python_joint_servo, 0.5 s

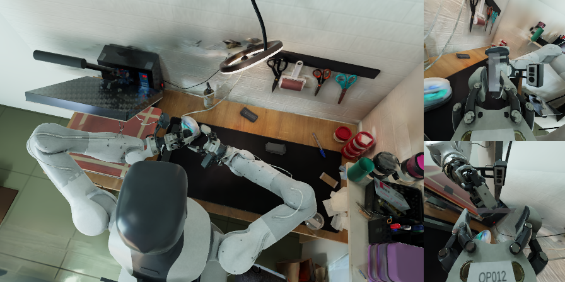R joints 12 -47 -41 -105 -40 19 -53, 402 23 234, 12 92 36, 63 -36 69, 103. L joints 141 42 -117 -130 -27 -13 42, 399 31 236, 51 -86 2, -77 -45 46, 25. Camera -55 -176 1234, 41 11 -91, 25 -97 0
right.servo_j([0.214, -0.824, -0.723, -1.833, -0.699, 0.332, -0.922])
right.gripper.move(0.103)
left.servo_j([2.463, 0.737, -2.040, -2.268, -0.463, -0.229, 0.729])
left.gripper.move(0.025)

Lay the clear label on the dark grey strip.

right.servo_j([0.381, -0.673, -0.849, -1.945, -0.704, 0.108, -0.741])
right.gripper.move(0.102)
left.servo_j([2.419, 0.696, -1.969, -2.270, -0.362, -0.236, 0.693])
left.gripper.move(0.014)
